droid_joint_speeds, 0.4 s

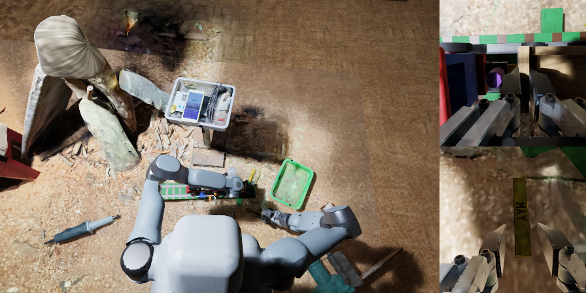R joints -14 35 -101 74 44 28 -1, 265 -244 15, 25 61 -75, 94 -35 3, 33. L joints 171 87 -89 -80 -152 -8 -57, 404 -80 122, 24 0 -97, 3 -100 0, 8. Camera 25 -30 1568, 40 1 -92, 3 -100 0

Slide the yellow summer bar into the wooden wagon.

[-0.08, 0.05, 0.09, -0.06, 0.00, -0.02, -0.02, 0.66, 0.00, 0.00, 0.00, 0.00, 0.00, 0.00, 0.00, 1.00]
